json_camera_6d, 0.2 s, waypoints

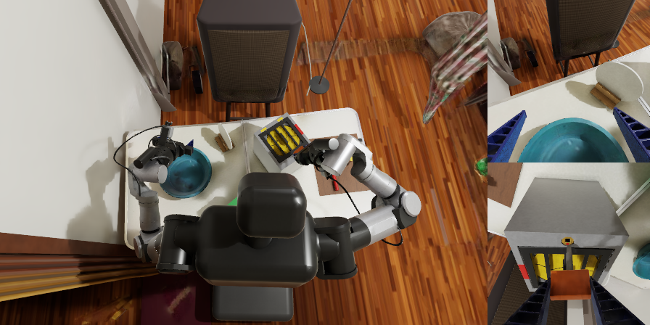R 221 -43 1157, -21 -1 98, -78 60 -16, 44. L -268 -105 1237, 25 -54 80, 96 25 -13, 103. Camera 1403, -1 -31 -95
{"right": {"position": [0.221, -0.043, 1.157], "rotation": [0.588, 0.798, 0.134, -0.782, 0.603, -0.160], "gripper": 0.044}, "left": {"position": [-0.268, -0.105, 1.237], "rotation": [0.134, -0.803, -0.581, 0.958, 0.254, -0.130], "gripper": 0.103}}

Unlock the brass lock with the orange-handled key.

{"right": {"position": [0.223, -0.042, 1.165], "rotation": [0.588, 0.799, 0.127, -0.781, 0.602, -0.166], "gripper": 0.000}, "left": {"position": [-0.268, -0.105, 1.237], "rotation": [0.134, -0.803, -0.581, 0.958, 0.255, -0.130], "gripper": 0.103}}
